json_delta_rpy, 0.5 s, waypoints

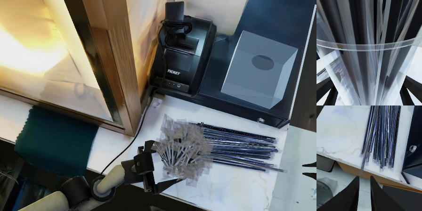R 433 -237 109, -2 67 -74, 93 29 23, 14. L 372 51 51, 47 -88 -8, -88 -47 0, 75. Camera 204 54 984, 30 9 -95, 29 -96 0

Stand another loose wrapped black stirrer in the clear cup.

{"right": {"position": {"x": 3.8, "y": -4.0, "z": -31.6}, "rotation": {"roll": 0.5, "pitch": 8.6, "yaw": -6.3}}, "left": {"grip": 0.76}}
